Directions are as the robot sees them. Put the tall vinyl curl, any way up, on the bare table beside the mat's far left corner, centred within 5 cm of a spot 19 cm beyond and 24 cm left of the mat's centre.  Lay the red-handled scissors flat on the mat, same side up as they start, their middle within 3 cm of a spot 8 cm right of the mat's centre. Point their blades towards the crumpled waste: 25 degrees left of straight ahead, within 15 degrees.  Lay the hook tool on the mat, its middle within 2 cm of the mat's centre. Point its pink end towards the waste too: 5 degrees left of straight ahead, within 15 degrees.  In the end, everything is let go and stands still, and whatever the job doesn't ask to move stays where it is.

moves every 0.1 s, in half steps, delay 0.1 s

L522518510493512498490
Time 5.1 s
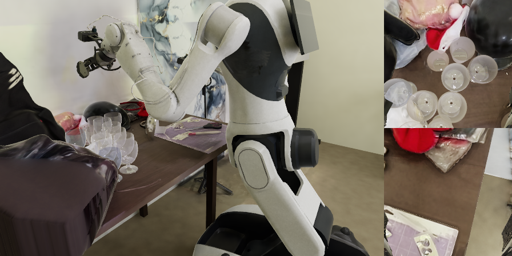C521 R483596650425560528537502593121e597587604 L399558558437560550561498579120e479570481

L546536520486524494491
L539534518488520495494
L538532516488520495490e484480461
L548540521484528494490e476472453
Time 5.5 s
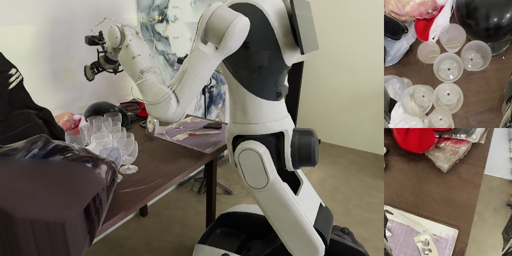C521 R483596650425560528537502593121e597587604 L408565562448566554573501568108e479569478

L533530513485520498494
L536530516486520496489
L548538521486526494490e480476477
L536532516488520495494e476470470
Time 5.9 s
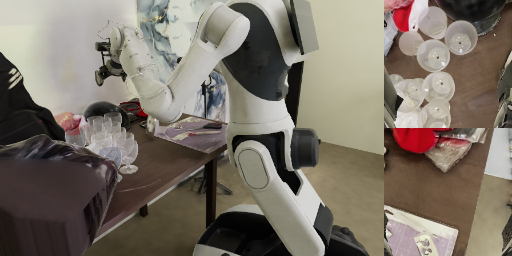C521 R483596650425560528537502593121e597587604 L416571565459573555583505556096e476566474

L533532511487520498489
L544538520484526494490
L536532516488520495494e478474490
L537530518488520495490e474466489
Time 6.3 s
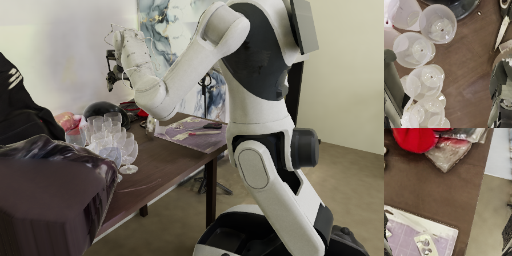C521 R483596650425560528537502593121e597587604 L424578569470579554591506541084e473562471

L542538515482524497490
L536532516486520496494
L539532520488522495489e479476506
L546538522486526494490e472468510
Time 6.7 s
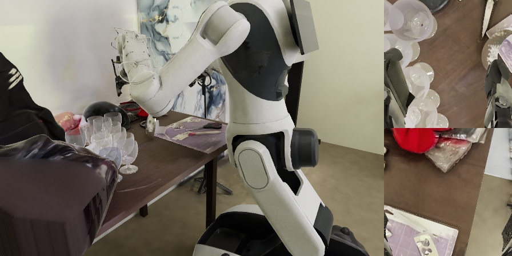C521 R483596650425560528537502593121e597587604 L432585572481585550596506526073e469558472

L533530513487520498494
L532528516489520497489
L539530518488522495490e479478521
L539530518488520493494e477470520
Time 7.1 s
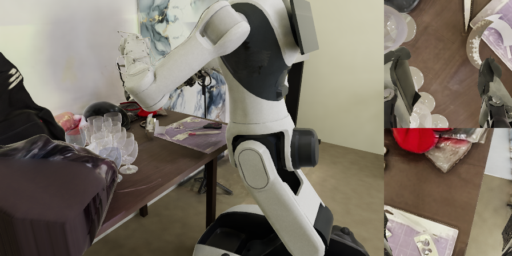C521 R483596650425560528537502593121e597587604 L441591576492589544599504510059e465554474

L515516508491510498500
L513514509494510500490
L519516509493512498490e484476509
L519516509495510497494e479468508
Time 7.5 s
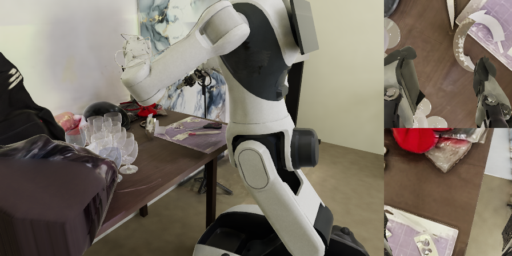C521 R483596650425560528537502593121e597587604 L446595578498592539600502500049e462551478

L507510504494506500500
L509510502496506499500
L512508505498506499500
L512508505498506499500e485474506
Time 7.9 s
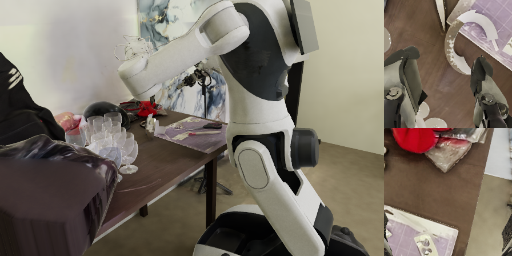C521 R483596650425560528537502593121e597587604 L449598579501593536600501494046e460546480

L512508507496506499500e481466508
L501508502494506502500
L501504502
hold
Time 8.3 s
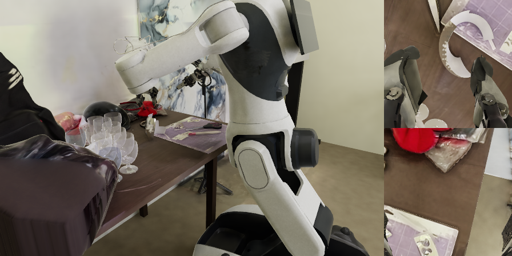C521 R483596650425560528537502593121e597587604 L450599580503594534600500491046e458543481

hold
hold
L498530501498498501500
L496560499496496499500
L501548496
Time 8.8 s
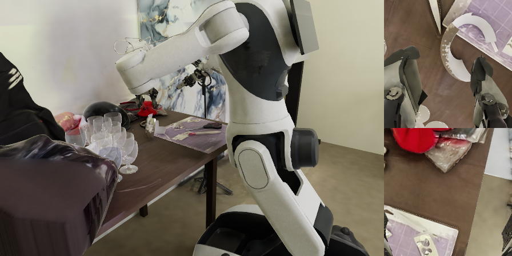C521 R483596650425560528537502593121e597587604 L450603580502594533600501491046e458544481

L501542498
L498546501498498501500e498498507
L501544496e498494507
L497530497
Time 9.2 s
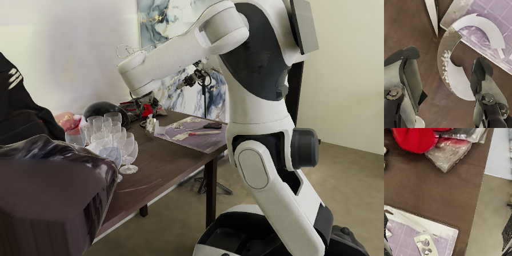C521 R483596650425560528537502593121e597587604 L450612580503595532600500493046e459546483

L498526501
L502518499498500501460
L504508499498500501460
L500502500500500500467
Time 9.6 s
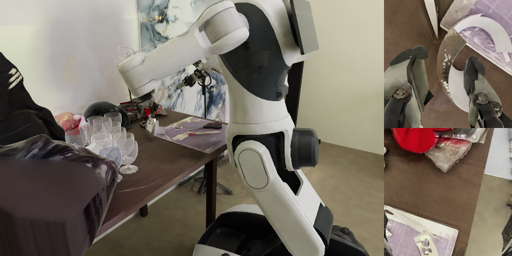C521 R483596650425560528537502593121e597587604 L450616580502595531600500493023e459546483

L499500498500500500487
hold
hold
hold
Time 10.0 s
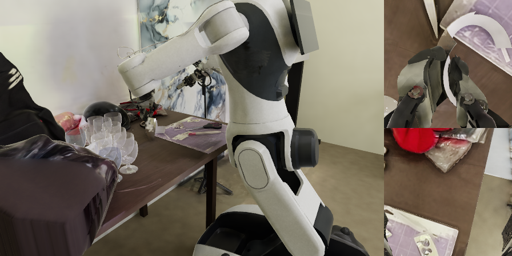C521 R483596650425560528537502593121e597587604 L450616580502595531600500493003e459546483

L500476500
L500452500
L495460506
L495484504
hold
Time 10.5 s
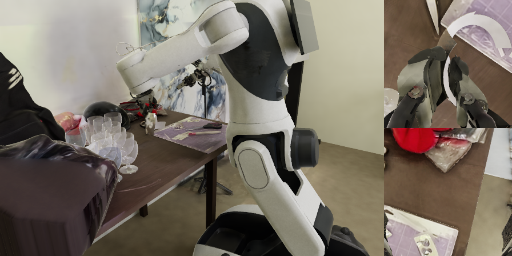C521 R483596650425560528537502593121e597587604 L450611580502595531600500493003e458544483

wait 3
L478498482
L453498462
L441500457
L447502462
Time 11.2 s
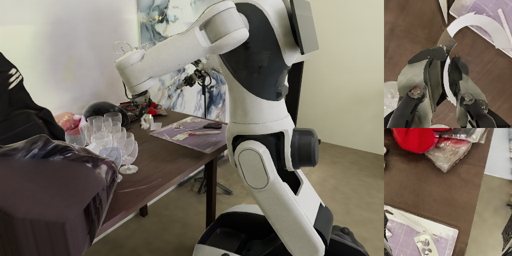C521 R483596650425560528537502593121e597587604 L444610575502595530600500492003e458543479

L454502466
L460502470
L468502476
L476500484
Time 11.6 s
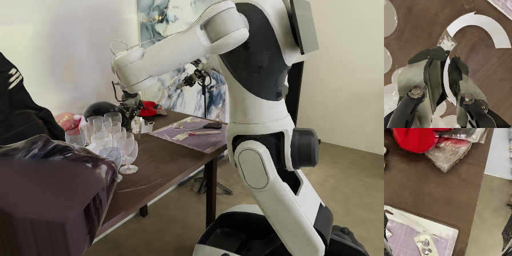C521 R483596650425560528537502593121e597587604 L435611568502595530600500493003e458541475

L485508492
L493514498
L497518497
L499520498
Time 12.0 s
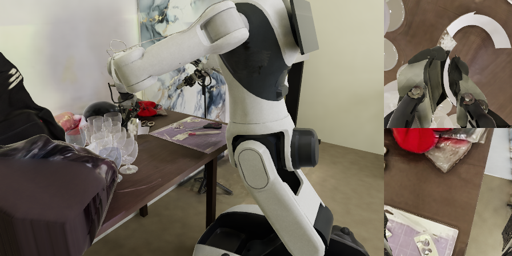C521 R483596650425560528537502593121e597587604 L433612567502595531600500493003e458541474

L500518500
L502518499
L502516499
L502512499
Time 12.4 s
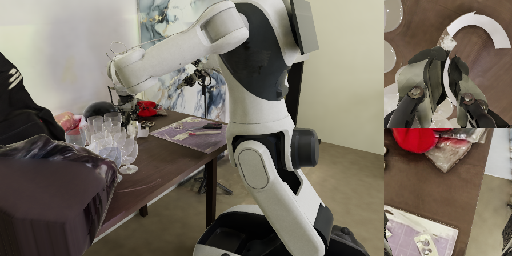C521 R483596650425560528537502593121e597587604 L433615566502595531600500493003e458542474

L502506499
hold
hold
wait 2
L501502502500500500530
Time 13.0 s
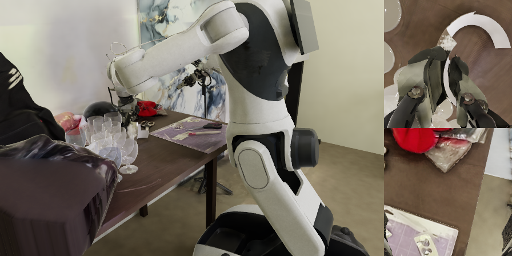C521 R483596650425560528537502593121e597587604 L433616566502595531600500493003e458542474

L501502502500500500530
L500500500500500500522
L500500500500500500505
hold
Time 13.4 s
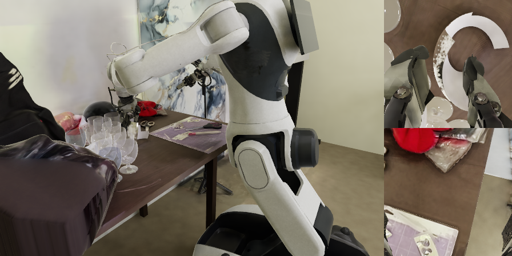C521 R483596650425560528537502593121e597587604 L433616566502595531600500493031e458542474

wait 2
L502462501
L504424501
L500400506
L502400506
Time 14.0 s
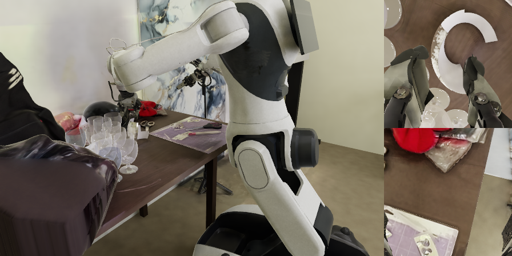C521 R483596650425560528537502593121e597587604 L434608566503595530600499493031e457540473

L499440504
L495476504
hold
hold
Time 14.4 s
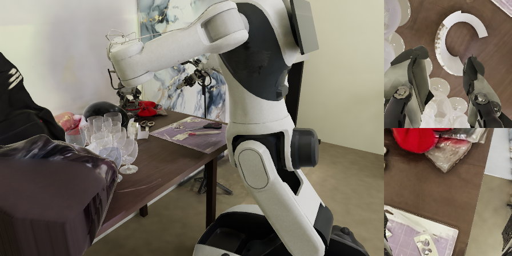C521 R483596650425560528537502593121e597587604 L434598567502595531600500493031e456536472

R518512478501488489500
R537524456502476479500
R526516469502482485500
R526516467502482487493
R536524454503474480493
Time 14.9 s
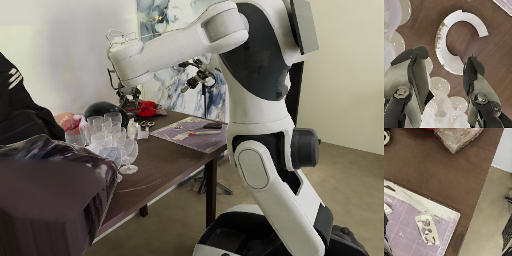C521 R489599643429568519523497597119e601585607 L434598567502595531600500493031e456536472

R528518467502482485500
R526516469502484485500e525484534
R536522454502476479500e531476547
R528516467504482484500
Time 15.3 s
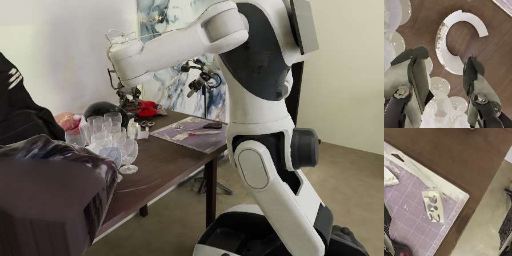C521 R496604635437577509507495600114e606583612 L434598567502595531600500493031e456536472

R528516467504480484494
R538524453502474479494
R526516467500482487500e519472549
R526516467502482487500e518466559
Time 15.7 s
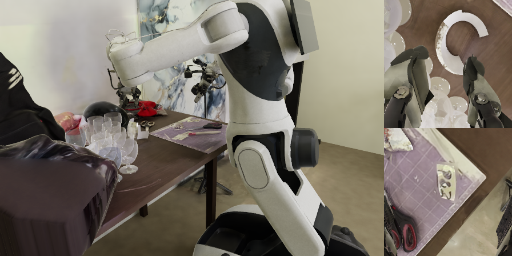C521 R501607627445583501493494600109e609580618 L434598567502595531600500493031e456536472

R540526459506474477500
R526516467502482485500
R525514465502482485493e500472548
R536522454502474479493e495464560
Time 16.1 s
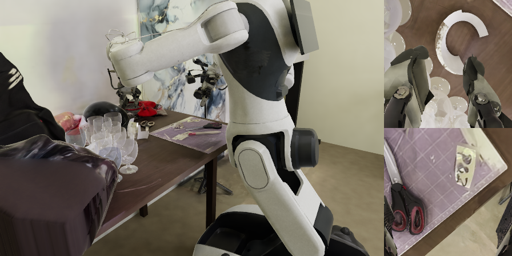C521 R507611621455589497480494598108e610575625 L434598567502595531600500493031e456536472

R527516471504480486500
R522512475503484489500
R528516467502480485500e486478538
R527516465500480485500e482472545
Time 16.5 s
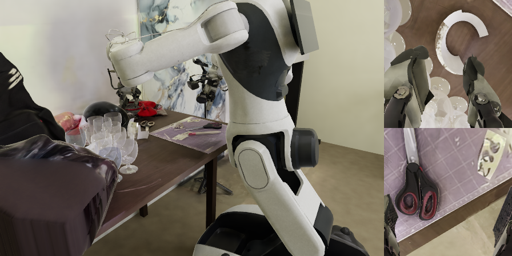C521 R514615612468594491464496593103e609571633 L434598567502595531600500493031e456536472

R514508485503490491500
R513508488502492493493
R512508484500490494493e487480527
R514508483500490492500e483474534
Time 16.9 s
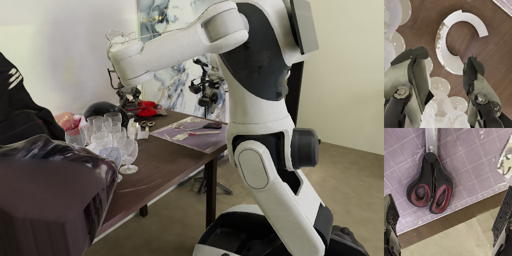C521 R517617609474596490457498590098e607568638 L434598567502595531600500493031e456536472

R510506493502492493500
R508506491503494495500
R509506489501494496500e486482523
R509506489501494496500e483476528
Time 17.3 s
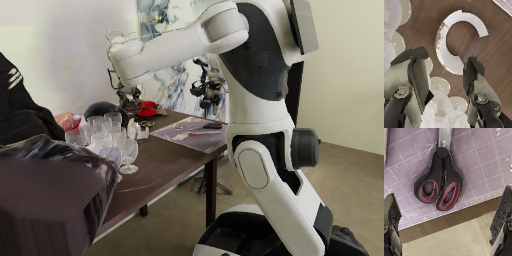C521 R519618607479597489453499588096e604565642 L434598567502595531600500493031e456536472

R509506495503494495500
R505504494501496496500
R503502497e489488514
Re494486514
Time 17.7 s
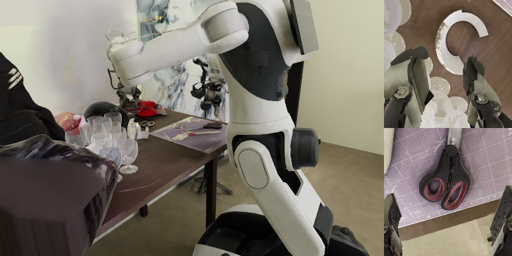C521 R520619605482598489450500586096e602563645 L434598567502595531600500493031e456536472

hold
hold
hold
R514526504500498500500
R528552508
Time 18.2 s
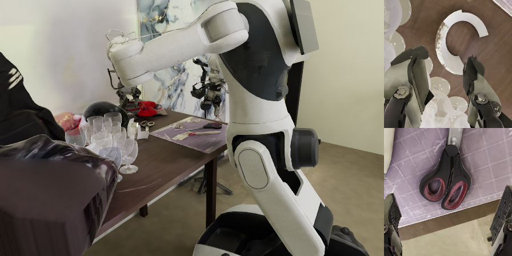C521 R520621605481597489449500586096e603561646 L434598567502595531600500493031e456536472

R536560510501496498500
R527552507e511480509
R518548505e502488508
R508528506
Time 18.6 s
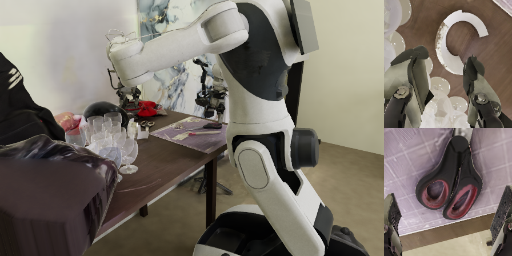C521 R525630606481598489448500585096e606558647 L434598567502595531600500493031e456536472

R503520503
R500522500
R502518499499500498460
R502508499499500498460
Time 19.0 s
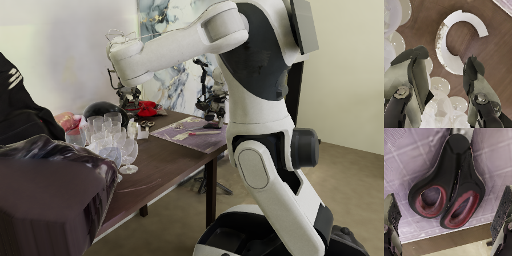C521 R526635607482598489448500585090e606558647 L434598567502595531600500493031e456536472

R502502499500500500460
R501500502500500500460
R501500502500500500460
R501500502500500500460
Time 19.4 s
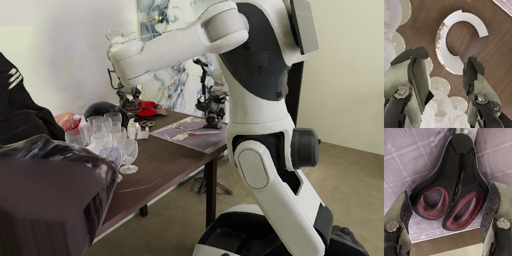C521 R526635607482598489448500585074e606558647 L434598567502595531600500493031e456536472

R501474502
R500448500
R494458500
R494484502e495488510
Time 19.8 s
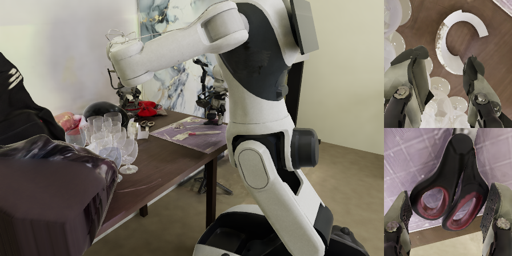C521 R526630607483598489448500585074e606557648 L434598567502595531600500493031e456536472

Re496492507
hold
hold
hold
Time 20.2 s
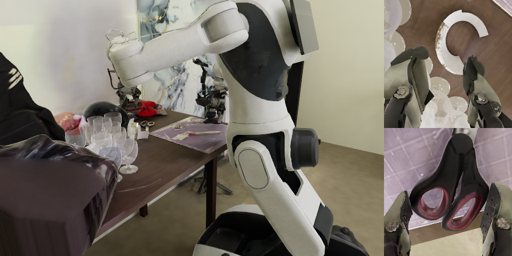C521 R526629607482598489448500585074e606556649 L434598567502595531600500493031e456536472

R505500496500516500490
R511502497500530500490
R515504495500534500490
R516504497500536500490
R515506495500536500490
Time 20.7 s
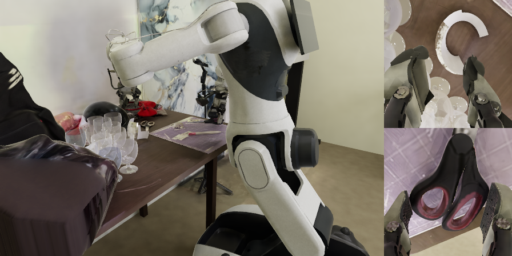C521 R528629607480598494471500596074e608556648 L434598567502595531600500493031e456536472

R515508495500534500490
R511514495498520501490e502498501
R505516496498508501490e497496503
R504516501
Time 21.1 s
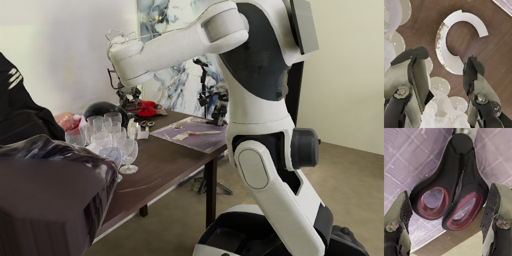C521 R530631606479598497486500599074e610556647 L434598567502595531600500493031e456536472

R502516501
R500516500500504500490
R502516499
R502512499
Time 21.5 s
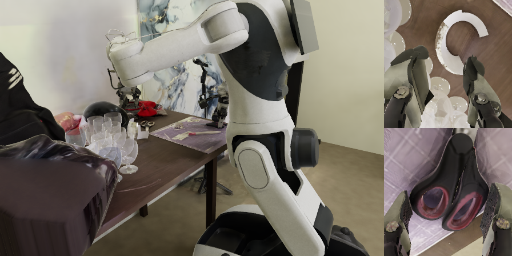C521 R530634606479598497489500599074e609557647 L434598567502595531600500493031e456536472

R502506501502502499514
R500504500502500499514
R499502498500500500512
hold
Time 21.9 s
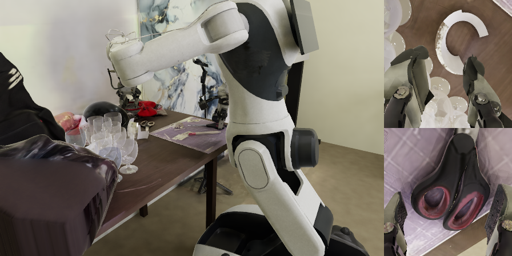C521 R531635606479598498489500599086e609557646 L434598567502595531600500493031e456536472

hold
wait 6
R497462497
R493424492499498502500
R469430472498494515484
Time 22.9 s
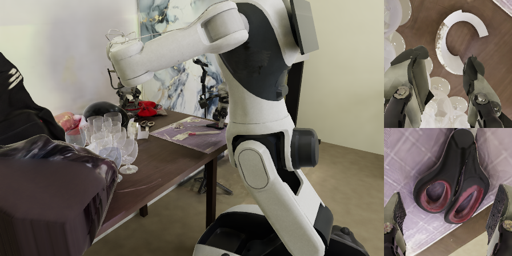C521 R530628605479598497489501599087e609557647 L434598567502595531600500493031e456536472

R455460455498492521484
R462478451495494518490
R460482449495494518483
R457484448497492520484
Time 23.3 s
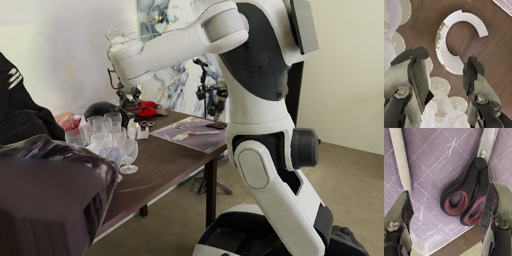C521 R523623598468595495486500599069e607559646 L434598567502595531600500493031e456536472

R462484449495492518491
R478490469497496511500e485508498
R482492476498496509484e485506500
R479492477499496511484
